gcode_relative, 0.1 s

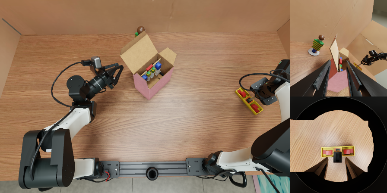R 301 -498 108, 18 -36 -91, -89 -45 0, 45. L 400 133 215, 69 -72 0, -59 -56 58, 39. Camera 55 32 784, 35 -1 -94, -3 -100 0

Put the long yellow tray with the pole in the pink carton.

T1 G91 G1 X0.8 Y-2.9 Z1.8 A-0.4 B-0.1 C-0.5 S43.8
T2 G91 G1 X0.0 Y0.0 Z0.0 A0.0 B0.0 C0.0 S39.9
